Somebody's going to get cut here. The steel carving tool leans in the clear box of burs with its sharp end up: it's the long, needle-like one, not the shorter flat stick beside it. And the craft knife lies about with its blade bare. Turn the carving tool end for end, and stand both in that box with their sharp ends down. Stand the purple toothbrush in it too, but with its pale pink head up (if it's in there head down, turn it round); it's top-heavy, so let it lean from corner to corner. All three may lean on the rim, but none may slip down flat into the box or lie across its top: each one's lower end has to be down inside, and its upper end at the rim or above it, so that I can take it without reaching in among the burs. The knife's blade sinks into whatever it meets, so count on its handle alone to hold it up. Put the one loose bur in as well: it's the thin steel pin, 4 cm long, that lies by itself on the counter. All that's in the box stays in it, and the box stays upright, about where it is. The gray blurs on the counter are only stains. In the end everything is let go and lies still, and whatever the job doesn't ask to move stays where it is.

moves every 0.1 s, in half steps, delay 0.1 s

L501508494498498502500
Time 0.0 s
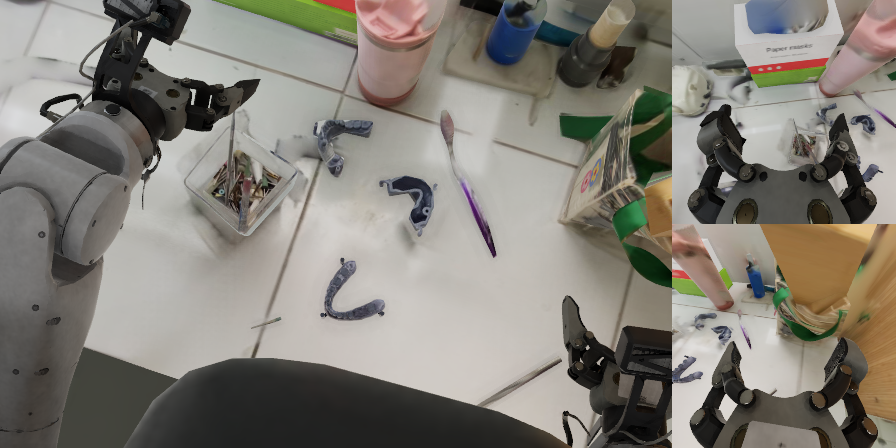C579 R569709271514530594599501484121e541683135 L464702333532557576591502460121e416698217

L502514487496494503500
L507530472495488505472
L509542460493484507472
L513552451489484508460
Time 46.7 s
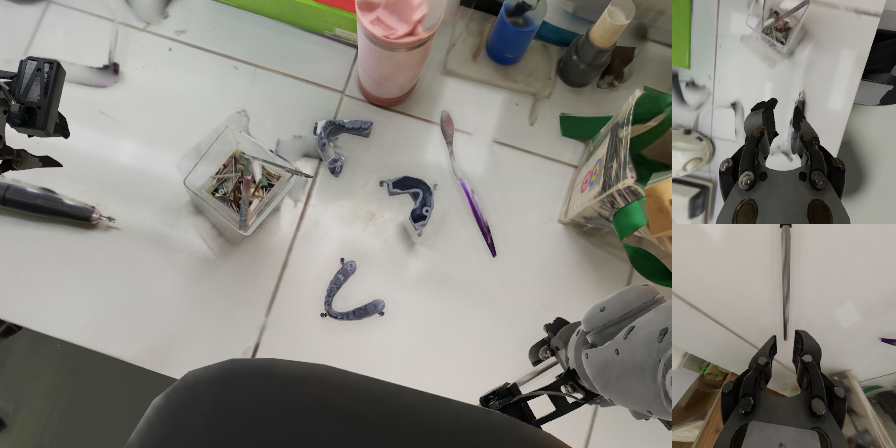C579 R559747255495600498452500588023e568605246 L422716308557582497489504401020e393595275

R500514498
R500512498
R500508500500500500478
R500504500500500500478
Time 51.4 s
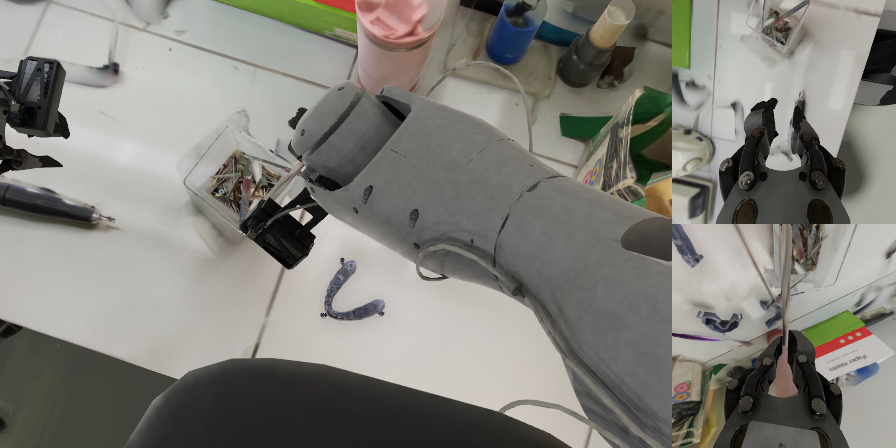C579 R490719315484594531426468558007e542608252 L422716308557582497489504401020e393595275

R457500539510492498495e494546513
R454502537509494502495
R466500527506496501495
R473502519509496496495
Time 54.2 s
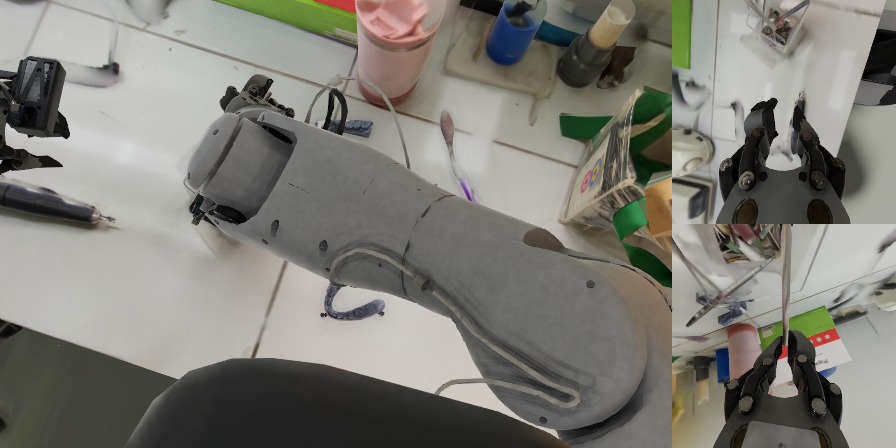C579 R474725328496583556416467542007e533632255 L422716308557582497489504401020e393595275

R494518489
R494512491
R492512491
R490512490
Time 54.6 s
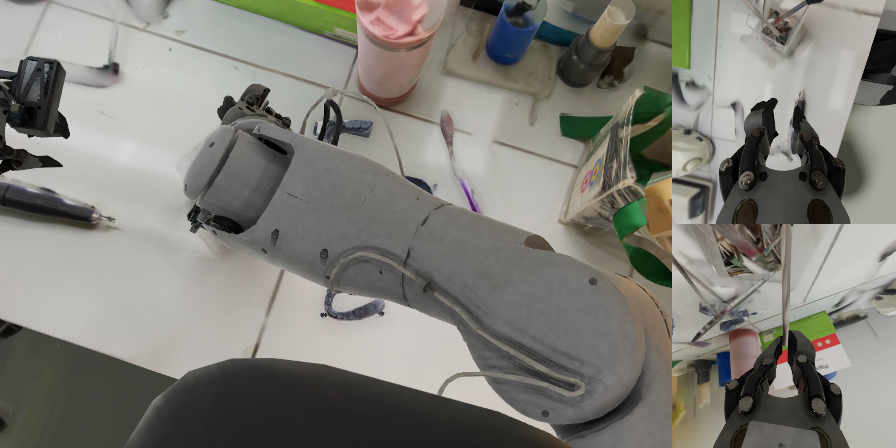C579 R474728327496583556416467543007e534636255 L422716308557582497489504401020e393595275

R492510491e506520499
R492510491e506522499
R492512489
R495508493
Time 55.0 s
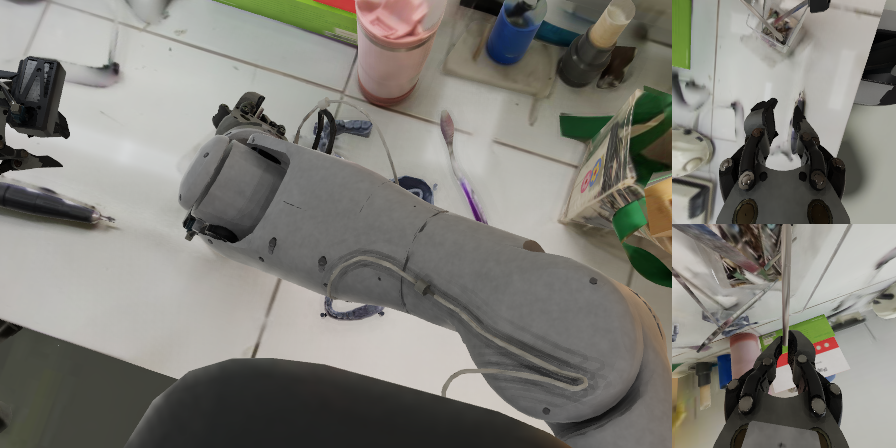C579 R472730325495583556416467542007e534639255 L422716308557582497489504401020e393595275

R497504496500500500514
R498502498500500500513
R498502498500498500509
hold
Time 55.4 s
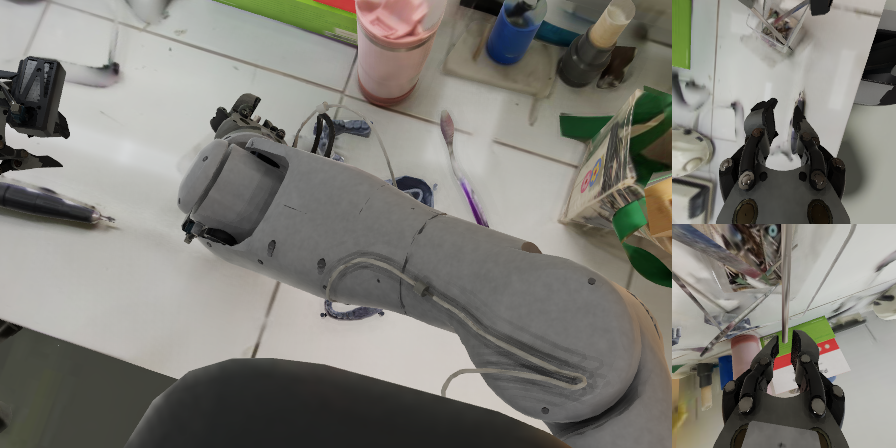C579 R472731325496583556416467543017e534640255 L422716308557582497489504401020e393595275

hold
hold
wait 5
R500488498
R500478498
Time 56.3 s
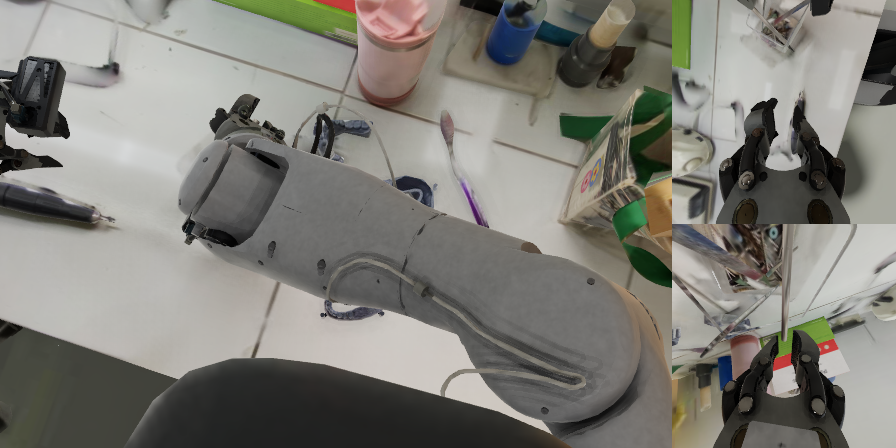C579 R471731324495583556416467542018e534639255 L422716308557582497489504401020e393595275

R509460496500506502500
R517450493499510504500
R531452482497518507500
R544460473498526509500
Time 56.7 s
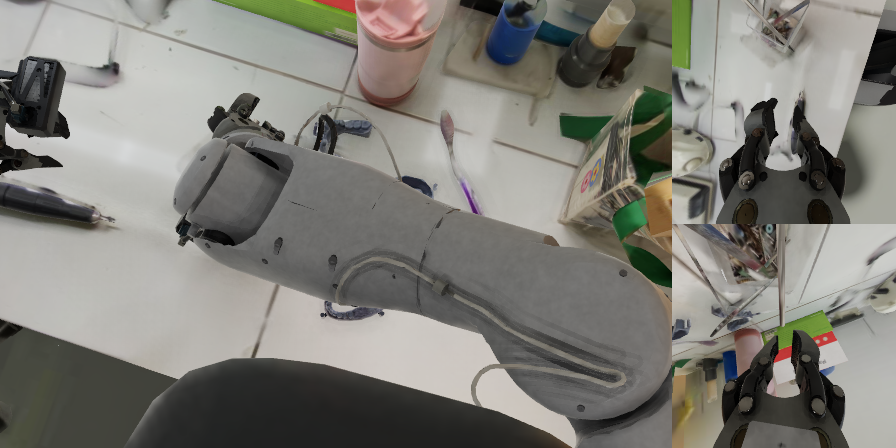C579 R473723322496583556419465546018e539636256 L422716308557582497489504401020e393595275

R552474464496532513508
R558480460495534515508
R538490476496520509505
R537490479497520507500
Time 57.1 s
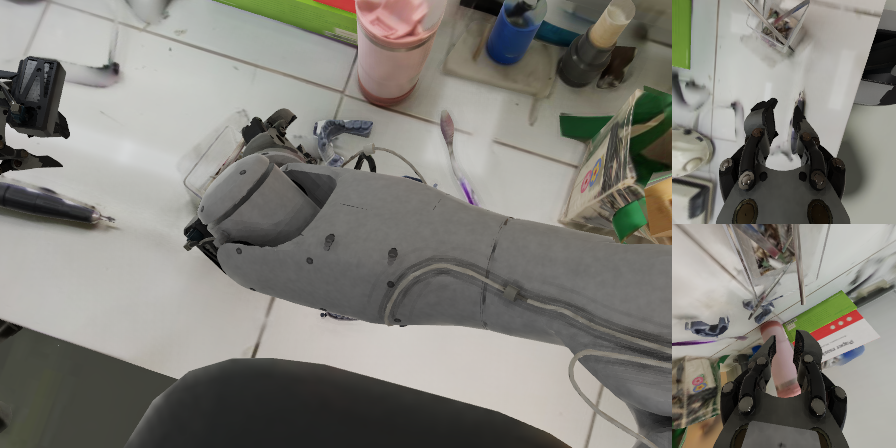C579 R482719315501584554433461563025e550635256 L422716308557582497489504401020e393595275

R544488473498528511500
R538490476496522509500
R533492481497518507507e527488495
R527492483499516506507e524488495
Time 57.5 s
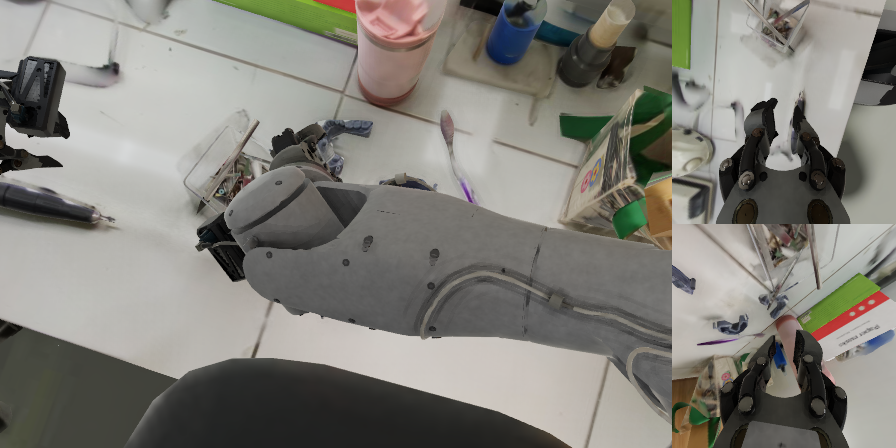C579 R489717310504586551447458573027e557635255 L422716308557582497489504401020e393595275

R528492486499514504500
R524494489497512505500
R519494492499510504500
R511496496500506502500
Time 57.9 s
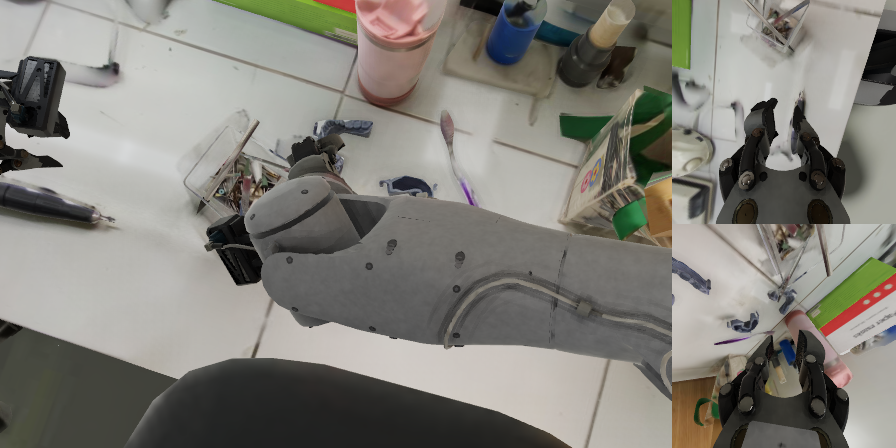C579 R494716306505587550455457579032e560633254 L422716308557582497489504401020e393595275

R511496494498506500500
R513496493498508502500
R515494495501508504500
R515496493498508502500e508482498
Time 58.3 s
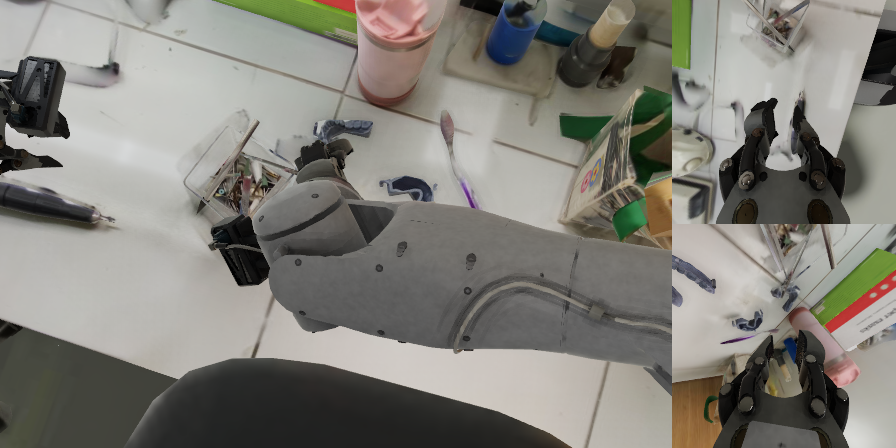C579 R496715305506587549459457581032e562633253 L422716308557582497489504401020e393595275

R511498496e502482500
R507496503
hold
hold
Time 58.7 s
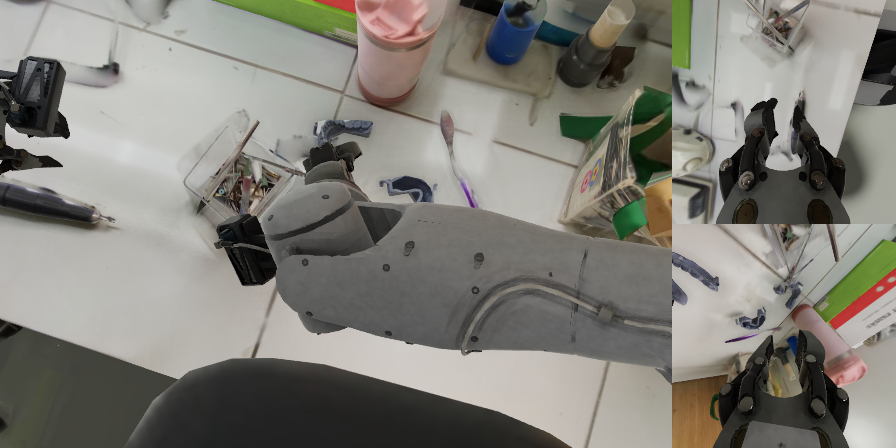C579 R497715304507587548462457582032e563631253 L422716308557582497489504401020e393595275

hold
R502502498e500498500
R504510491494504503500e500498500
R507522482489508504500e500494500
R514530475485512505500e498492500
R519538470481516506500e498490500
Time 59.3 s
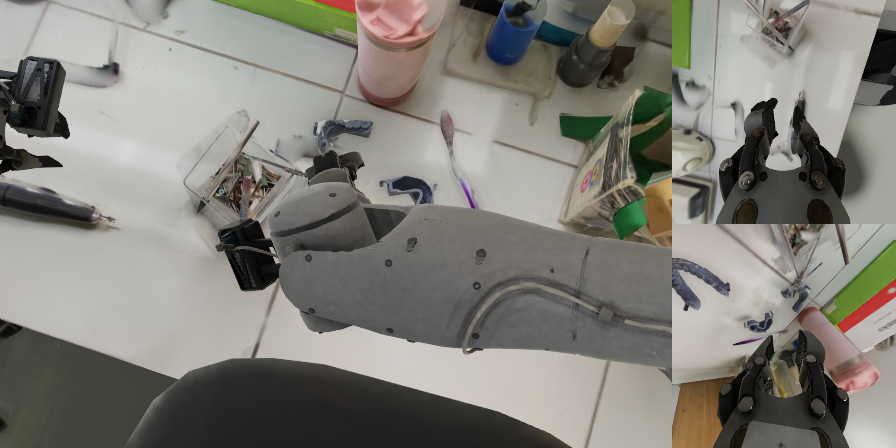C579 R498718301506590543466462586032e563630253 L422716308557582497489504401020e393595275

R520542466477522508500e498488500
R523542463475528509500e498484500
R525540463476532511500e498482500
R526538466478536510500e498480500
